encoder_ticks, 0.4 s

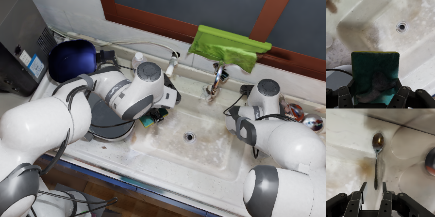R joints -3 24 6 -123 -16 150 3, 584 -287 64, 7 -10 -99, 21 -97 11, 32. L joints -32 -3 7 -139 3 136 11, 436 108 181, 1 3 -100, -63 -78 -3, 70. Camera 87 -59 1193, 35 12 -93, 32 -95 0
2016,2320,2112,644,1866,3754,2077,32,1684,2013,2130,462,2086,3597,2172,70

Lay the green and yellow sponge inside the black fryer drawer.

2015,2314,2112,639,1867,3753,2077,32,1738,1900,2175,396,2128,3541,2179,30
